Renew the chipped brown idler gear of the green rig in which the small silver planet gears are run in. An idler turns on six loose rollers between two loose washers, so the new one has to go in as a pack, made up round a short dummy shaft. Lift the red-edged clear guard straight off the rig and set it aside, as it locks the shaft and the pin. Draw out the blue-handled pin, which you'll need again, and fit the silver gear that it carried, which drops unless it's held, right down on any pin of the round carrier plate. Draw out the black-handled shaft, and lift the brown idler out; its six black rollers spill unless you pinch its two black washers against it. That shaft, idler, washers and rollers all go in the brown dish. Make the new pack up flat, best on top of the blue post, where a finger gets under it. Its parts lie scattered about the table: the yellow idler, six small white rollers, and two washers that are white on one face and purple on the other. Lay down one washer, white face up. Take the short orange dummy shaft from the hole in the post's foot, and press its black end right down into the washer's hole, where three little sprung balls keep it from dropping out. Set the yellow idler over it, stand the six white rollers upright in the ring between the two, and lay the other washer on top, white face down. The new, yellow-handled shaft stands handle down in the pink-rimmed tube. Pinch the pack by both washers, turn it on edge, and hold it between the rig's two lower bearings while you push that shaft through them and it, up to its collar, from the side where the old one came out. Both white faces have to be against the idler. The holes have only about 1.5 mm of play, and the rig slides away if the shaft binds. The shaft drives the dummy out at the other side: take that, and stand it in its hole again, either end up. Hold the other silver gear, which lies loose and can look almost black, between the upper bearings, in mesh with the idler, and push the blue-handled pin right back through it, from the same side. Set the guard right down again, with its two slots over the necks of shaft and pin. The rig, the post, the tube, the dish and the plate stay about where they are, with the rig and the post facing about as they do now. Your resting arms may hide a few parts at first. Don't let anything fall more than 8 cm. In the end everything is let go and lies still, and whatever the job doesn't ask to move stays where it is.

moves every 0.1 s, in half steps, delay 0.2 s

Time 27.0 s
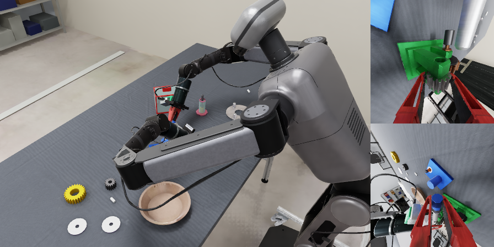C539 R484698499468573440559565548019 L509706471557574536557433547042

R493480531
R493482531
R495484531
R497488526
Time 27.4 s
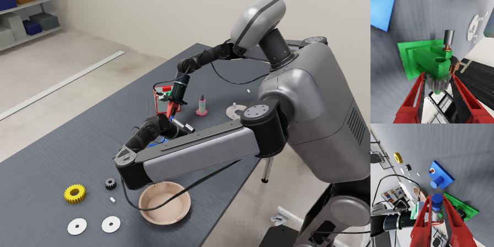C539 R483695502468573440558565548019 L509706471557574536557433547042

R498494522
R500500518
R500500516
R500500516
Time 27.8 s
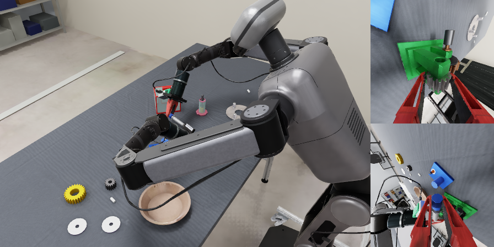C539 R482693503468573440558565548019 L509706471557574536557433547042

R499498512
R499498508
R500500504
hold
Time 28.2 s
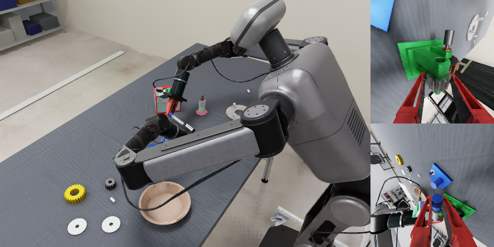C539 R482693505467574441559565548019 L509706471557574536557433547042

hold
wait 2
R518512502503500494490
R569544507508498479490
R634580514516496462490
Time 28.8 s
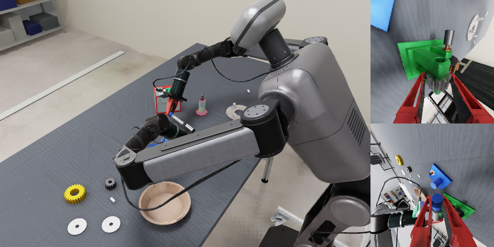C539 R482693505468574441559564549019 L509706471557574536557433547042

R690606526525498449490
R717608537533502446490
R716590548537506450490
R694566548538508460490
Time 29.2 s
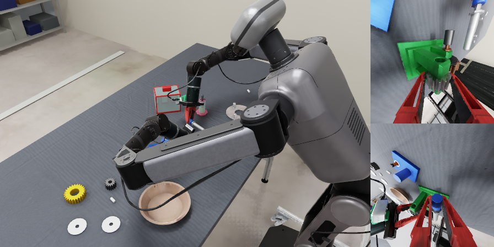C539 R510708510491588454573537557019 L509706471557574536557433547042

R653540542533508472490
R597520524520504484490
R543508508507502493490
R512504499
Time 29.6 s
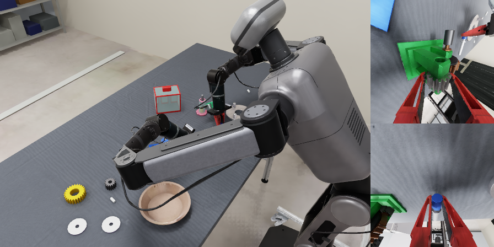C539 R543720519512597478582503558019 L509706471557574536557433547042

R504502496
R504504496
R504502496
R504502496
R504502496
R502502498
hold
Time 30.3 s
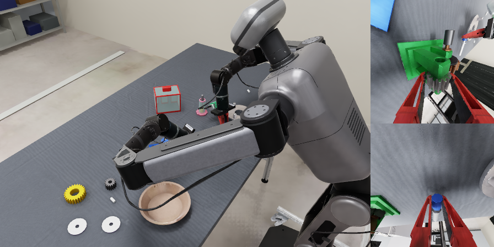C539 R547720520514597480582500557019 L509706471557574536557433547042

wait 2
R500510500
R500520498
R500524496
R498518498
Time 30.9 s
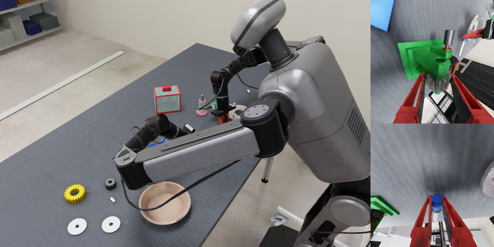C539 R547721520514597480582500557019 L509706471557574536557433547042

R496510496
R495504494
R495502494
R496500496498498500515
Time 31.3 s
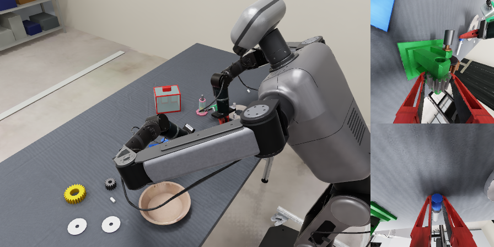C539 R548724520514597480583500556019 L509706471557574536557433547042

R496500496498498500515
R496500496498498502512
R498500496
hold
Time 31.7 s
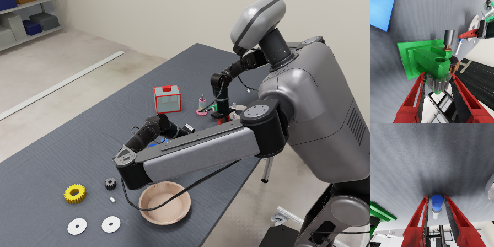C539 R547725520514597479582500557032 L509706471557574536557433547042

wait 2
R500488502
R500476502
R498468504
R497464510
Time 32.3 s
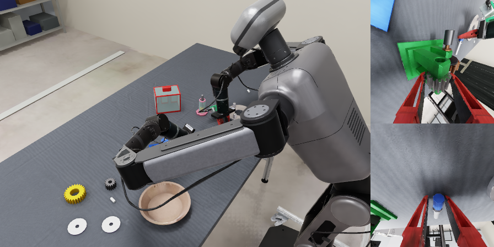C539 R547724519514597478582501558032 L509706471557574536557433547042

R499466512504502500500
R501466512
R499476508
R499488508
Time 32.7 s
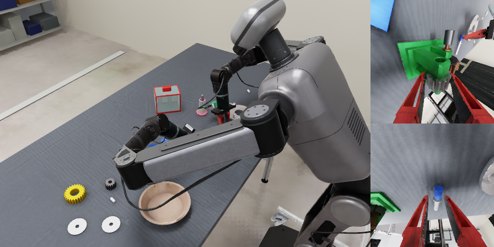C539 R547718519514597479581501558032 L509706471557574536557433547042

R503496506
R503496506
R503496506
R500498504
hold
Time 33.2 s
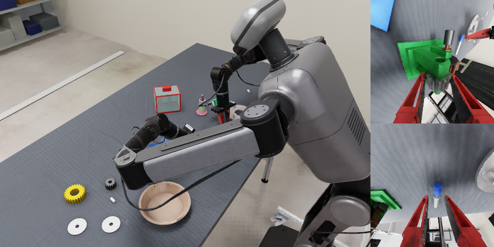C539 R547716520514597479582501558032 L509706471557574536557433547042

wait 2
L500488498
L498476496
L496466496
L493466495
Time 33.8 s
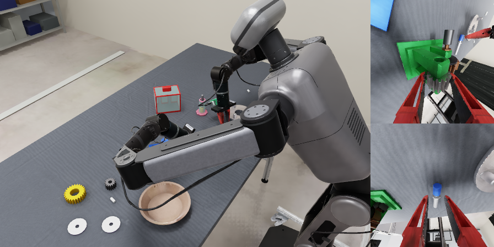C539 R547716520514597479582501558032 L509705471558574536557433547042

L493466495
L494466497
L494466497
L494474497
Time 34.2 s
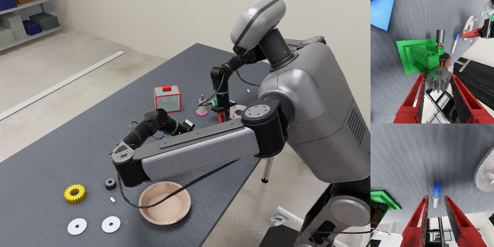C539 R547716520514597479582501558032 L508698471558574536557433547042

L494488497
L496496498
hold
hold
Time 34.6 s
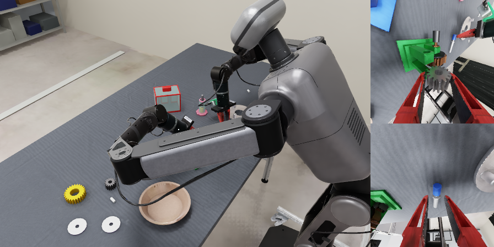C539 R547716520514597479582501558032 L508696470557574536557433547042

hold
R475492493499496510500
R416470469500482538500
R346434434502462574500
R313390389500444595500
R328358359498436597500
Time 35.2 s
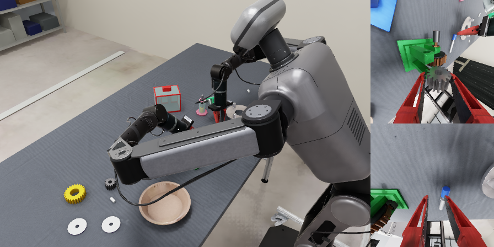C539 R536712518498598481577514563032 L508695470557574536557433547042

R375358360497442585500
R431398397498460555500
R477456450498480522500
R494490483501492506500
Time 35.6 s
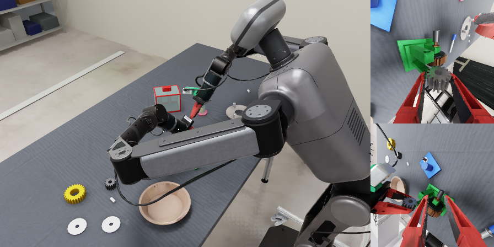C539 R506687495450581470529548583032 L508695470557574536557433547042

R499500494
R499500494
R499500494
R499500494
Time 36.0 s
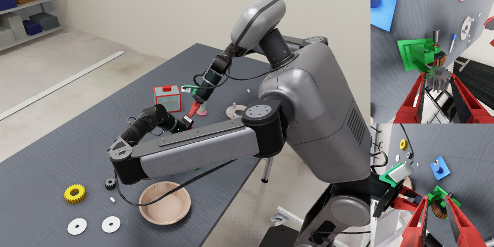C539 R504684491447578467521550584032 L508695470557574536557433547042

R500500496
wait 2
L500500500495496494490
L500500500484482482490
L496500500468464467490
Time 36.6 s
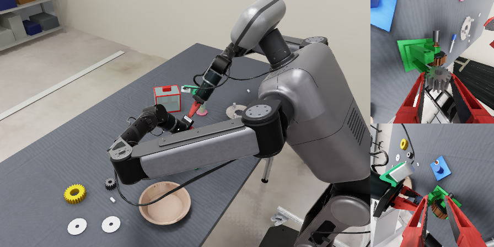C539 R504684491447578467521549585032 L508695470558574535556433548042

L496498502457450454490
L493494507450442443490
L487492511447440439490
L480492516448442441490
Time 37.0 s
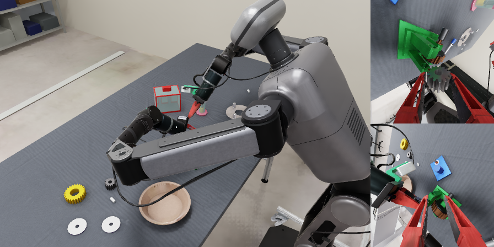C539 R504684491447578467520549585032 L508693470569563536513441580042

L478492516452450447490
L479494514463462456490
L487498509479476472490
L494502505491490489490
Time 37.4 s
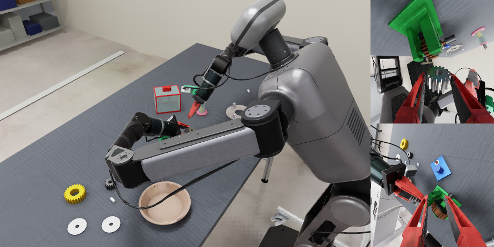C539 R504684491447578467520549585032 L504691473575550542469472591042

hold
hold
hold
hold
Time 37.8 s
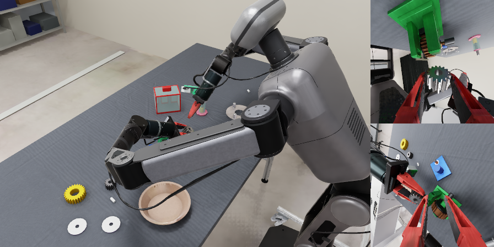C539 R504684491447578467520549585032 L502691474576547545460481589042

hold
L503502506495494494490
L505500526486478481490
L507500548476460466490
L507502562471450455490
L506506560469452451490
L503508550471460457490
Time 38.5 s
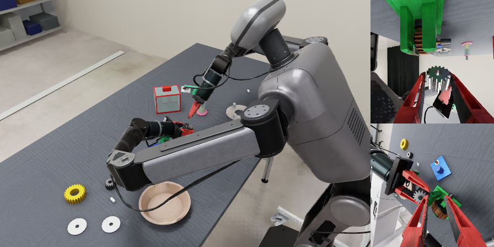C539 R504684491447578467520549585032 L502690480573540555439501580042

L504506534483474472490
L506504515495490488490
L506502503
L504500502
